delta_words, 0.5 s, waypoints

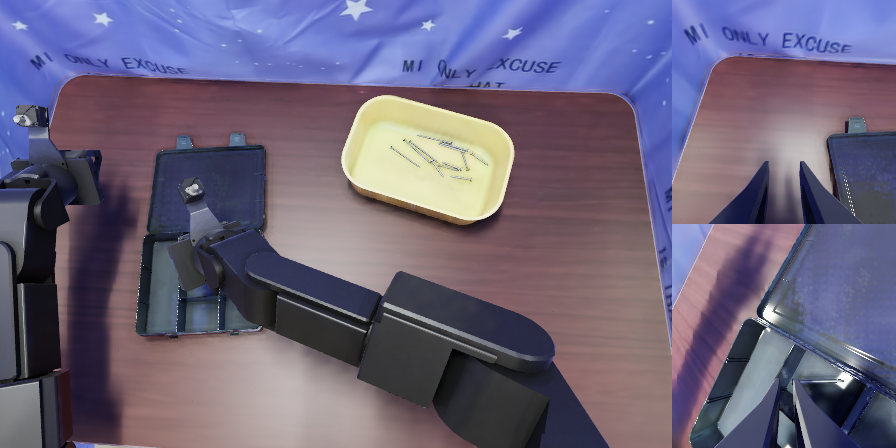R -241 675 185, -61 74 27, 75 44 49, 10. L -390 622 315, -1 66 75, 100 1 0, 23. Camera 723, -3 95 31, 100 4 0

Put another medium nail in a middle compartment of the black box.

R right 68 up 56 away 27 tipaway 2 ccw 3 tipright 9 open 1 L right 0 tipaway 0 open 1
